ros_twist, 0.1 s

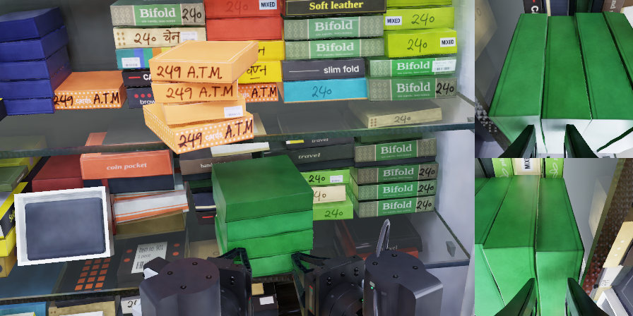R 285 -91 22, 91 40 -3, -3 -1 -100, 21. L 278 -7 37, 96 -29 -2, 2 0 100, 21. Camera -273 -2 422, 92 -2 -39, -3 -100 -3

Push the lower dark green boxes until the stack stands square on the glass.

right_twist: {linear: {x: 0.002, y: 0.003, z: -0.010}, angular: {x: -0.04, y: 0.06, z: 0.04}}
right_gripper: {position: 0.022}
left_twist: {linear: {x: 0.012, y: 0.004, z: 0.003}, angular: {x: 0.00, y: 0.00, z: 0.00}}
left_gripper: {position: 0.022}
